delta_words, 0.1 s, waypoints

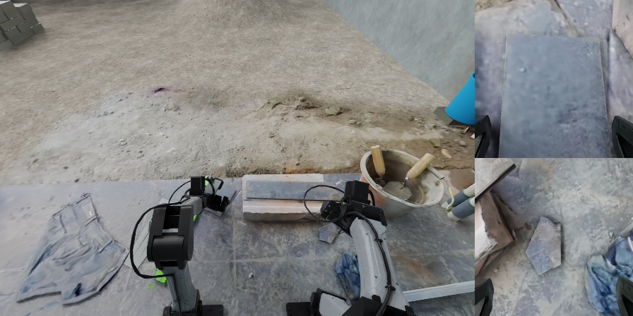R 362 708 302, 28 91 29, 72 0 -69, 98. L -107 843 483, 36 77 52, 89 -12 -44, 98. Camera 868, -1 75 66, 100 2 0

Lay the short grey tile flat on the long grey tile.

R right 0 tipleft 1 open 1 L right 4 down 8 away 7 ccw 1
